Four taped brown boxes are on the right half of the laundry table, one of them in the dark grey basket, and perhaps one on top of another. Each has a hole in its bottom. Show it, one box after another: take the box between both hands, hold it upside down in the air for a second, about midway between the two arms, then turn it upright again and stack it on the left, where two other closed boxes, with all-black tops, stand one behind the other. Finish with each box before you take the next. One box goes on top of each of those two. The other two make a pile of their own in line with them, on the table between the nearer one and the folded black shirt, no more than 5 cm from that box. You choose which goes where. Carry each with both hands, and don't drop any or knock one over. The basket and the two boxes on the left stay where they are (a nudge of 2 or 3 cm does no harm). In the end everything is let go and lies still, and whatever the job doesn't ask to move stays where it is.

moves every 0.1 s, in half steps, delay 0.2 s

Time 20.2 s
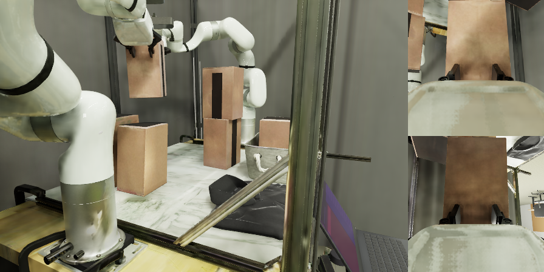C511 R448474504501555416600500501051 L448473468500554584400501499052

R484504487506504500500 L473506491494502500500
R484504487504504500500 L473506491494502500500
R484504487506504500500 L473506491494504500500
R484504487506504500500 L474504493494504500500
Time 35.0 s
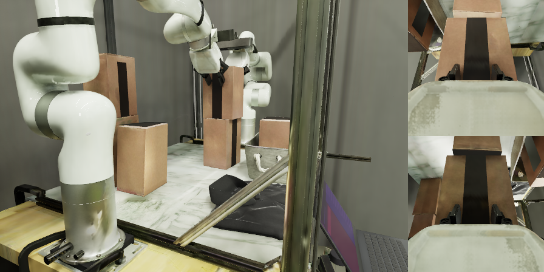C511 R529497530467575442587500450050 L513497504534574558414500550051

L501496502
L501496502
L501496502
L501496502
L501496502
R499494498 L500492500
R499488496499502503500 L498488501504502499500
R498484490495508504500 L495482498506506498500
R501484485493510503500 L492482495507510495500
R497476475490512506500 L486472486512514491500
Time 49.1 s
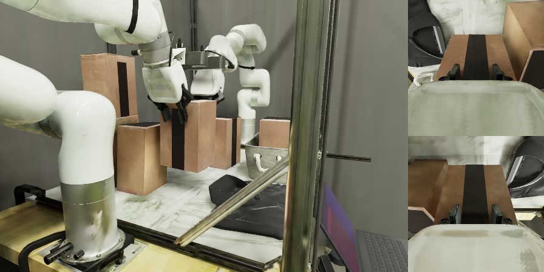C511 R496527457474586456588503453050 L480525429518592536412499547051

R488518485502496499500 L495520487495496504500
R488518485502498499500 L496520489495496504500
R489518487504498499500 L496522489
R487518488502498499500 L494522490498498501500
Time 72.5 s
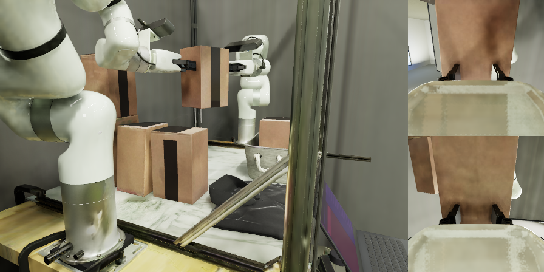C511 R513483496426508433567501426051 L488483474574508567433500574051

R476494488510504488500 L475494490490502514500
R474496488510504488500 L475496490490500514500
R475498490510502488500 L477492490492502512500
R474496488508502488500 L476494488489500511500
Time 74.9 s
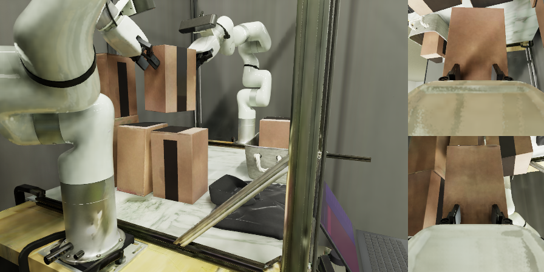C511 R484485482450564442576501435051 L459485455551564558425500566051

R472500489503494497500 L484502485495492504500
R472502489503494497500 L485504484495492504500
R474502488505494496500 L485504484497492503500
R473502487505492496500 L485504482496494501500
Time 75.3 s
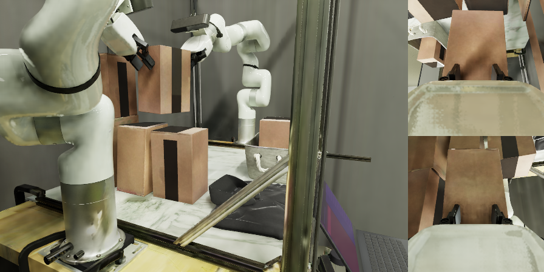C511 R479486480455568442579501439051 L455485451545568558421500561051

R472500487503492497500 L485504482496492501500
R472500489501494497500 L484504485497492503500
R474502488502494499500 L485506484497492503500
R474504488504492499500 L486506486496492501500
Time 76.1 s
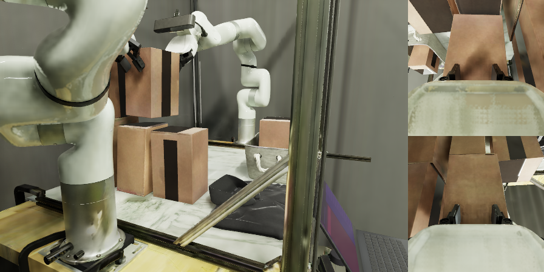C511 R468489476465573441586500449051 L448487444535573559414500551051

R479502491500494500500 L492506490500494500500
R484502491502494499500 L494506490500494500500
R484502491 L492506490
R485500493500498500500 L493506492497496499500
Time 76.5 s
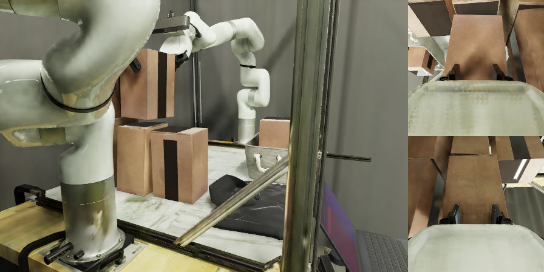C511 R464490475469574441588500453051 L446489442531574560412500547051

R487502494500496500500 L495506493
R489500494 L496506495500498500500
R490502495500498500500 L496506495
R490502495 L496504495500498500500
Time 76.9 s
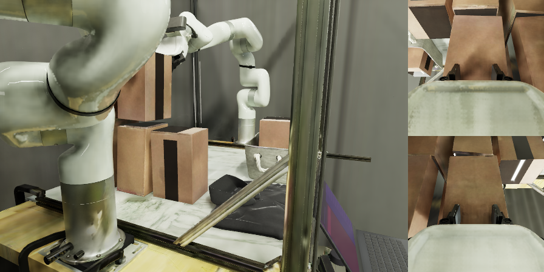C511 R462491474470575441590500456051 L444490440530574560410500544051

R490500495500498500500 L497504497
R492502497 L499506496500498500500
R492502497498498501500 L499506496
R494500496
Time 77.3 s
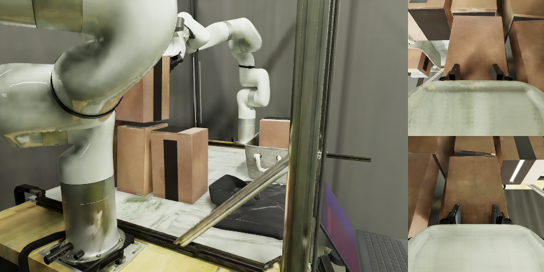C511 R460492473471575440590501457051 L443491439528574561409500543051

R495500498 L499502498
R495500498 L499504498499498498500
R495500498 L499504498
R497502497 L500504500
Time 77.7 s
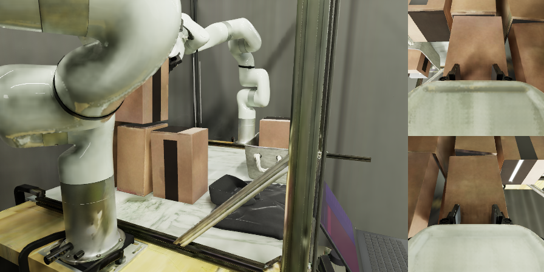C511 R459492472472575440591500458051 L442491438528574561409500542051

R497502497 L500506500
R495502498500498500500 L500506500
R497502499 L500506500
R499502498 L500506500
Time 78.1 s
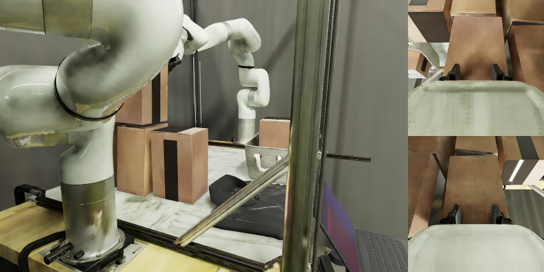C511 R458493472472575440591501459051 L442492438527575561409500541051

R499504498 L502506499
L503504501
R500504500 L502504499
R500504500 L502504499
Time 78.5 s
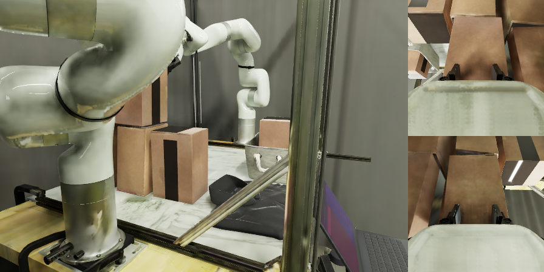C511 R458494472472575440591501459051 L442493438527574561409500541051

R500504500 L500506500
L500504500
hold
hold
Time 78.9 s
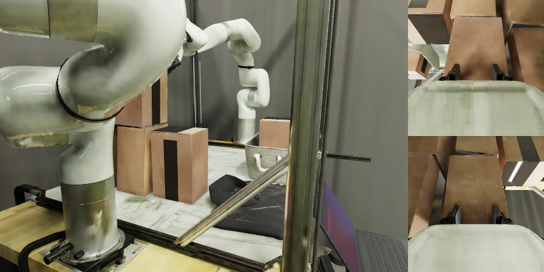C511 R458494472472575439591501459051 L442494438527574561409500541051

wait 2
R504502505 L500502496
R506502510 L496502491
R508488516 L492486486
R509474518 L491472482
R519458516504500499500 L492456490499498503500
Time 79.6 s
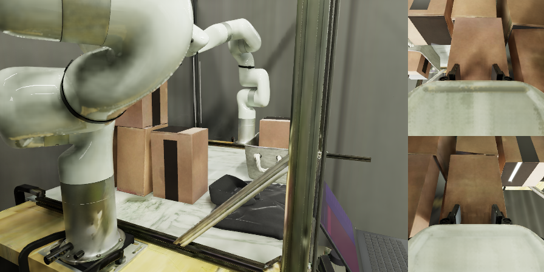C511 R459494473472574439591501459050 L442494436528574561409500542051

R528448513506500498500 L496448500496498501500
R541432512506500498500 L503436501494502502500
R551426515507500497500 L500428500495500504500
R554420513506500498500 L512424498495500504500
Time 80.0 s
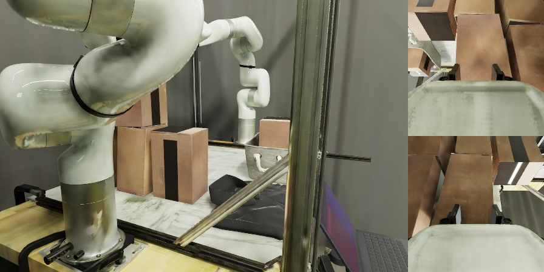C511 R464486477474577442591500459050 L441485434527576559409501541051

R554420513506500498500 L523424493495500504500
R555422515507498497500 L537424490495502504500
R554422513507498497500 L548424486495502504500
R547426512506500498500 L550430485497504503500
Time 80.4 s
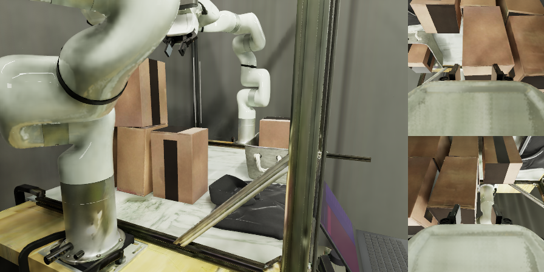C511 R475471480476582447591500458050 L444469433525580555408501540051

R543432511504500499500 L546436487497504503500
R524460506 L526462494
R506486500 L509488501
R500504500
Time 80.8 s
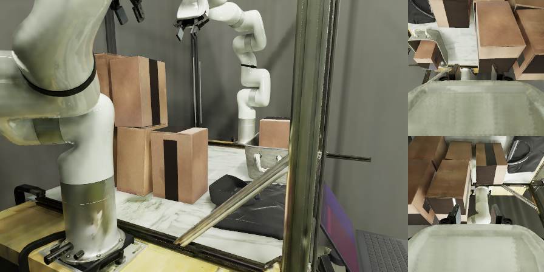C511 R485457483478584451591500459050 L453456430523582553409500541051

R501504502
R501504502
R500504500
hold
hold
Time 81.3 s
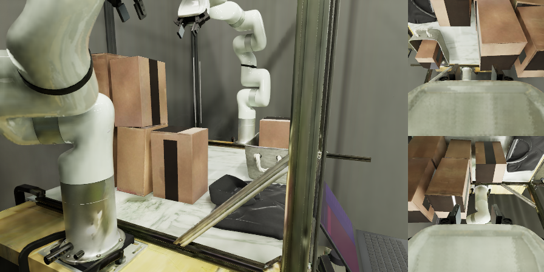C511 R485456483478584451591500459050 L454456430523582553409500541051

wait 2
R512506498
R541522489502500495500
R581546482507500491500
R616568479510498488500
R648586484512498487500
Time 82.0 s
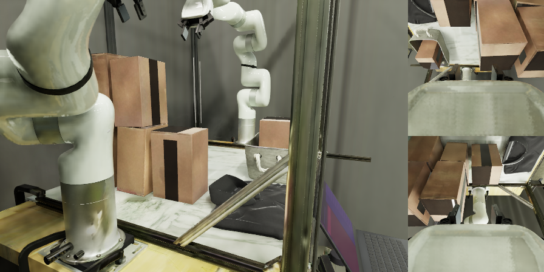C511 R491459482479585452591498458050 L454456430523582552409500541051

R670602497515498488500
R685614515515496488500
R690624537518496491500
R684630560519496493500
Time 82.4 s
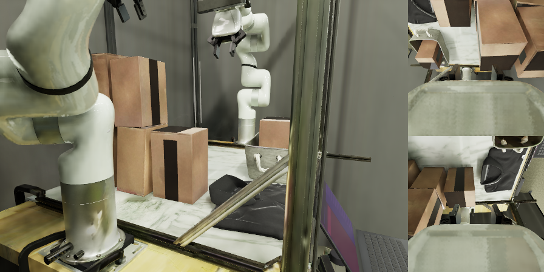C511 R523477479487591460590493457050 L454456430523582552409500541051

R671630578518496495500
R650624590517496500500
R629616596516496502500
R600602594512494504500
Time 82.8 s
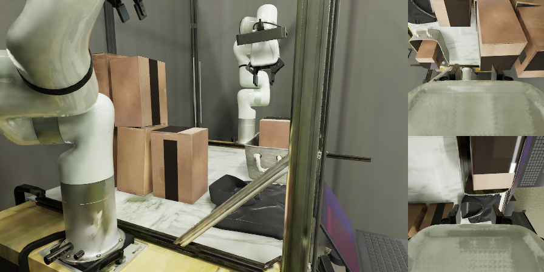C511 R561503492492595470590494457050 L454456430523582552409500541051

R575586583510494503500
R550564564507496502500
R526538539
R508514516
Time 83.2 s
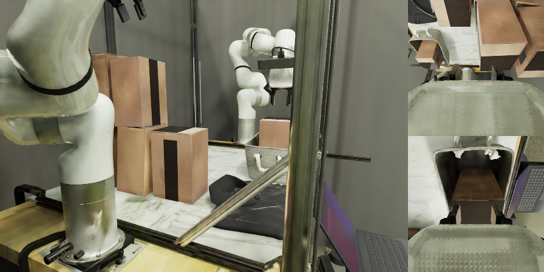C511 R580522509491597477591499458050 L454456430523582552409500541051

R501502504
hold
hold
hold
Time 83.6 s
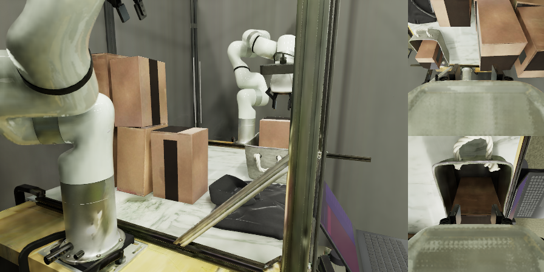C511 R583525513490597478591500459050 L454456430523582552409500541051

L500500504499500498500
L502502521495498498500
L506508545490496497500
L518514568487496494500
L531524587483496496500
L550536603482496498500
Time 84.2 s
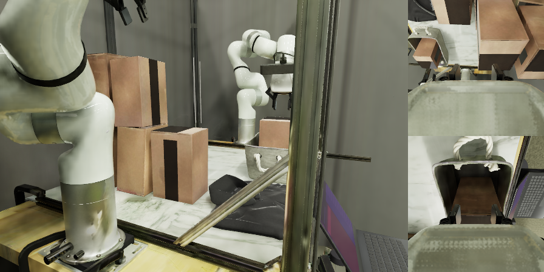C511 R583525513490597478591500459050 L455457437524584549408504539051

L578550614480498499500
L606566616479498502500
L637584612481500505500
L668598597484504508500
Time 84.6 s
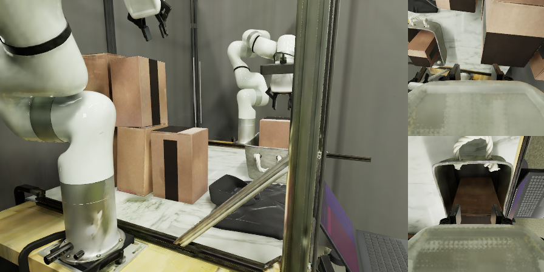C511 R583525513490597478591500459050 L467465459523589539406510533051

L691612575488504509500
L707622547491506510500
L712630517494510511500
L709632491495512510500
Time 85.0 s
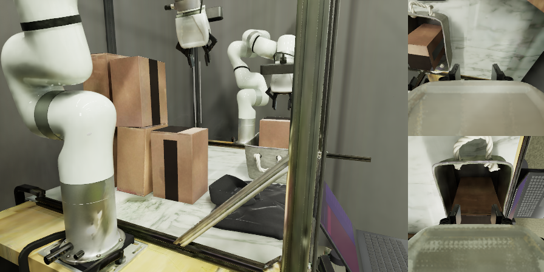C511 R583525513490597478591500459050 L503486478518593531405508531051

L690628466497510510500
L668614451500510506500
L636596446501510504500
L596574455500508504500
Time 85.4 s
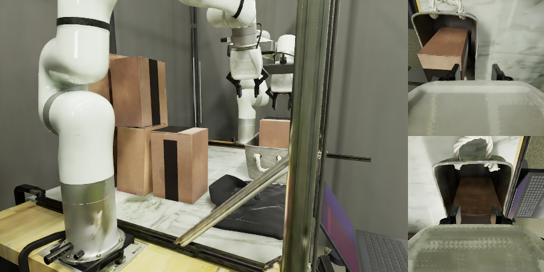C511 R583525513490597478591500459050 L544512475513595528407502537051

L555544470499506503500
L524514489
L506498498
L503496501
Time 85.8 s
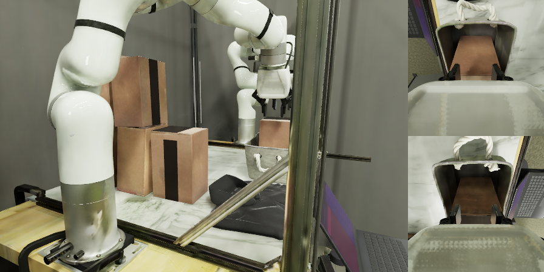C511 R583525513490597478591500459050 L562525467513595527409500541051

hold
hold
hold
hold
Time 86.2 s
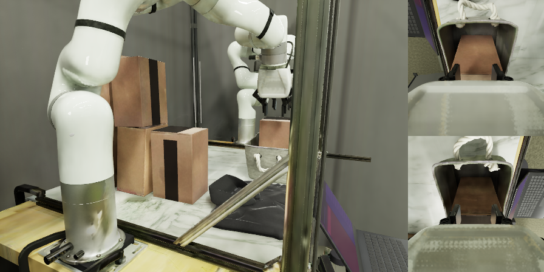C511 R583525513490597478591500459050 L562525467513595528409500541051

R500506500 L500506500
R499514498 L501512502
R499522498 L501522502
R497528499 L501528504
R497530499 L500530504
R497532499 L499530503
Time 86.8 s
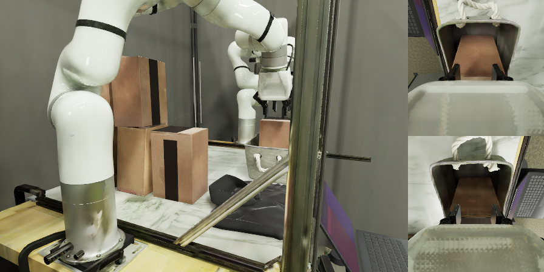C511 R583528512491597478591499459050 L563527468513595528409501541051

R497532499 L499530503
R496530500 L499530503
R496528501 L499528503
R498528501 L498526501
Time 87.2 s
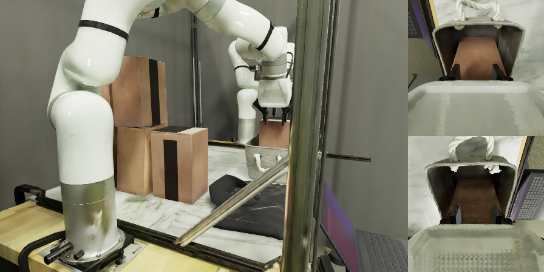C511 R583534511491597478591499459050 L563533468513595528409501541051

R498526501 L498524501
R498522501 L498524501
R498520501 L499520503
R498520501 L498518501
